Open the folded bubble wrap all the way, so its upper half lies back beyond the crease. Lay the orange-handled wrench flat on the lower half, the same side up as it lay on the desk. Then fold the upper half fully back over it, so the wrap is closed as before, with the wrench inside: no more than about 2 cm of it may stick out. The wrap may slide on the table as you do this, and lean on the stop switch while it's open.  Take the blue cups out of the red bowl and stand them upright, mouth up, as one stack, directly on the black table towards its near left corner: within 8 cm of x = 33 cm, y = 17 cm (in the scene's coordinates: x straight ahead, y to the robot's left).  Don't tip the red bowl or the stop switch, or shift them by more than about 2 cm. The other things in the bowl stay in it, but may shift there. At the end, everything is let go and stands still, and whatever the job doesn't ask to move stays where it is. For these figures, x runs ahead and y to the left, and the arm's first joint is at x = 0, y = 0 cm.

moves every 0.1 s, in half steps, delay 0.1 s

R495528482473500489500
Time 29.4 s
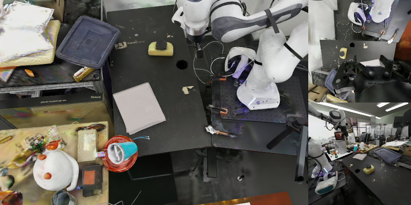C562 R542712424514597520518517403088e651634413

R489556464446500479500
R480576450421502474500
R469584448410504472500
R453582447406510480500
R444576447407516485500
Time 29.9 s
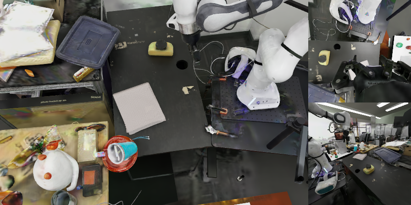C562 R541725415526593476514471405088e639632417

R433572452408524493500
R425570459410530500500
R416570473417540507500
R408572486423548512500
R403578504432560518500
